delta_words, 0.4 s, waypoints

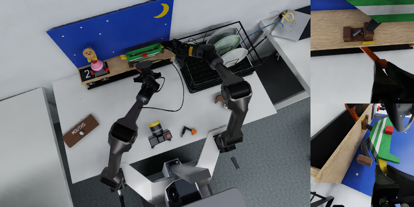R 45 856 554, -89 26 38, -32 -94 -11, 16. L -53 973 449, -13 79 60, 97 0 22, 20. Camera 1080, 0 96 28, 100 0 0

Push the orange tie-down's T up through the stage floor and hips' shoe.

R right 0 tipaway 0 close 16 L right 2 down 2 away 6 ccw 5 tipleft 1 close 20
